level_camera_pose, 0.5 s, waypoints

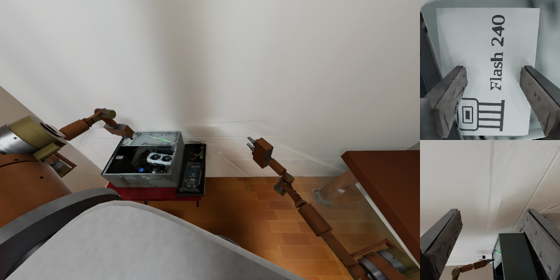R 210 642 552, -46 10 88, 8 99 -7, 44. L -622 736 698, 5 98 21, 97 0 -23, 37. Base. Head 23 49. Camera 919, -3 75 67, 100 4 0
R552660388454510588508599493044 L345684424505598521597500477037 B500500500 E500500

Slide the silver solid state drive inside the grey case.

L344684427501598522600501494037
